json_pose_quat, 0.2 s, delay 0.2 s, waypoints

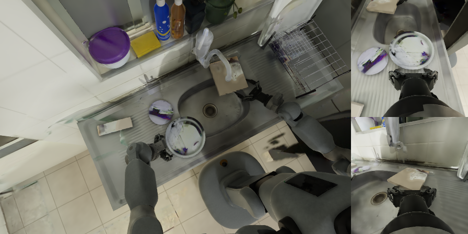R 542 -183 12, 87 31 -39, 34 -94 -1, 102. L 423 337 8, -1 -42 -91, -100 2 0, 102. Camera 362 340 1076, 17 -10 -98, -46 -89 1
{"right": {"position": [0.542, -0.183, 0.012], "rotation": [0.097, -0.822, -0.141, -0.544], "gripper": 0.102}, "left": {"position": [0.423, 0.337, 0.008], "rotation": [0.154, 0.686, -0.696, 0.149], "gripper": 0.102}}

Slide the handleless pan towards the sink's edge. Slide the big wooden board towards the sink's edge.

{"right": {"position": [0.535, -0.186, 0.022], "rotation": [0.096, -0.821, -0.140, -0.545]}, "left": {"position": [0.423, 0.337, 0.038], "rotation": [0.155, 0.686, -0.694, 0.152]}}
